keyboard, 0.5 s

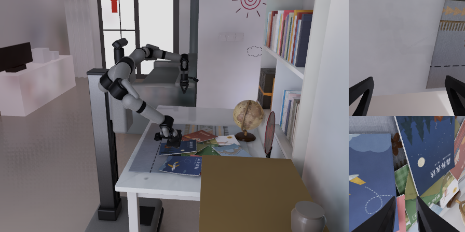R 18 742 1554, 23 79 57, 21 -61 76, 24. L 75 629 2278, 0 99 -16, -2 -16 -99, 89. Camera 845, 0 34 94, 100 0 0

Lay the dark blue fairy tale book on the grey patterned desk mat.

R> a3 f35 w29 i6 q10 l2 L> a3 f2 e1
